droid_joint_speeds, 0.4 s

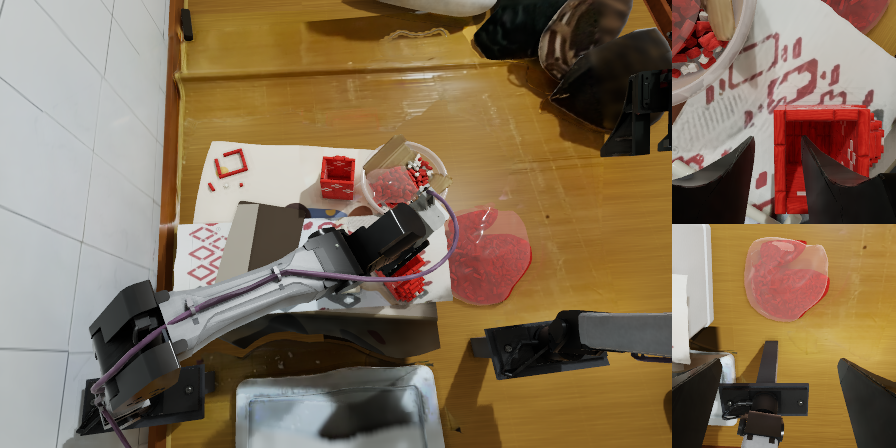R joints -12 85 110 -88 -5 -10, 270 -446 304, 45 0 -89, -1 -100 -1, 87. L joints -69 124 98 -20 -5 -5, 214 -112 84, 34 -60 -72, -87 -49 0, 35. Camera 46 25 741, 33 -4 -94, -12 -99 0

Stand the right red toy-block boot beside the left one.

[0.00, 0.00, 0.00, 0.00, 0.00, 0.00, 0.00, 0.00, 0.01, 0.01, -0.01, 0.02, 0.00, 0.66]
